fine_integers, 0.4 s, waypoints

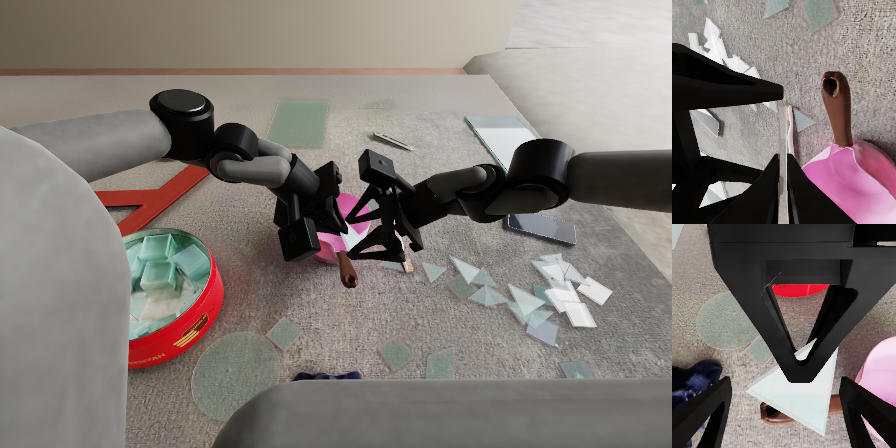R 399 29 231, 0 82 -58, 100 0 1, 68. L 408 48 238, 1 -59 -81, 0 81 -59, 4. Base. Camera 62 59 603, 70 -1 -72, -1 -100 0
39921,2878,23096,-16426,-16529,-8575,6822,40771,4835,23801,-88,29819,-9633,414,0,0,0

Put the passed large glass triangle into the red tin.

40291,-618,23616,-17024,-16466,-8236,6898,40289,6323,23119,-178,29853,-9778,0,0,0,-6
